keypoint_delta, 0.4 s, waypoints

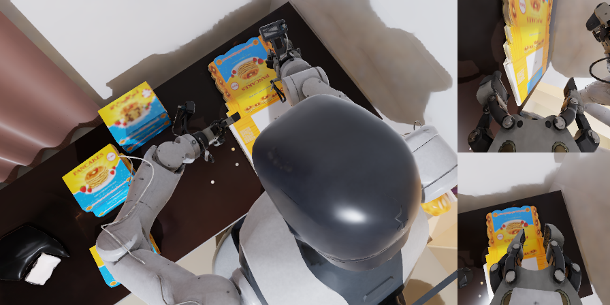R 140 1260 520, -21 70 69, 93 -7 35, 38. L 6 1340 319, 71 46 53, 40 -89 23, 112. Camera 1423, 0 99 17, 100 0 0

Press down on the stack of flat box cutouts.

R520532464560511510522500493 L497508505496504502501497502
